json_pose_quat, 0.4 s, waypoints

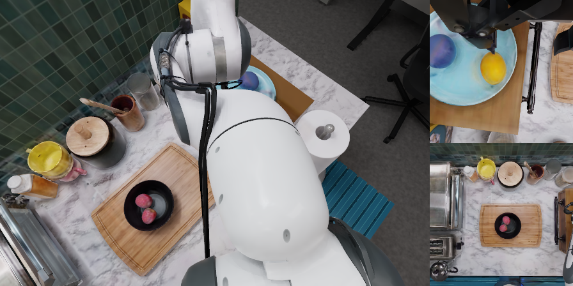R 509 -363 259, 0 -2 -100, -12 99 -2, 84. Camera 226 -72 943, 25 -25 -93, -72 -69 0
{"arm": {"position": [0.509, -0.363, 0.259], "rotation": [0.001, 0.058, -0.998, 0.008], "gripper": 0.084}}

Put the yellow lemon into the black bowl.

{"arm": {"position": [0.536, -0.411, 0.237], "rotation": [0.001, 0.133, -0.991, 0.000], "gripper": 0.085}}
